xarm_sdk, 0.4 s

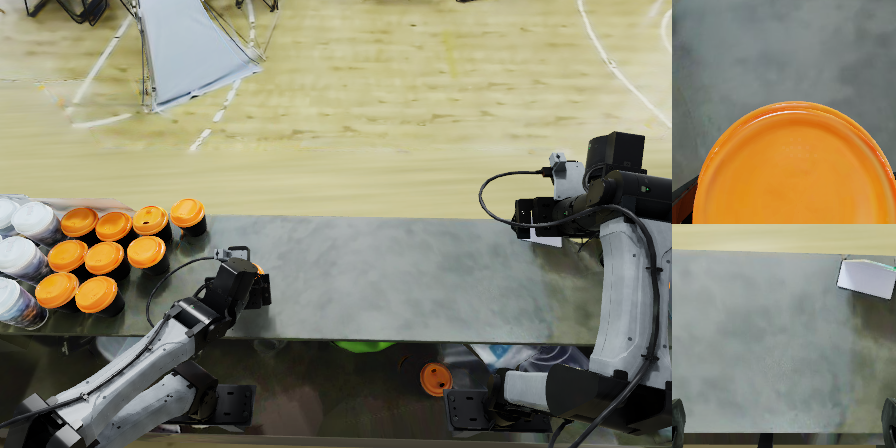R 270 -353 304, 46 0 -89, 1 -100 1, 98. L 243 239 98, 70 3 -71, 6 -100 2, 88. Camera -134 10 890, 56 3 -83, 2 -100 -2
right.set_servo_cartesian([270.2, -352.5, 303.6, 179.5, -27.4, 0.8])
right.set_gripper_position(850)
left.set_servo_cartesian([243.2, 239.5, 98.3, 178.5, -44.7, 4.8])
left.set_gripper_position(765)

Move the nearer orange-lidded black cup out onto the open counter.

right.set_servo_cartesian([270.2, -352.5, 303.7, 179.5, -27.4, 0.8])
left.set_servo_cartesian([238.4, 243.6, 78.5, 180.6, -43.1, 3.8])
left.set_gripper_position(749)
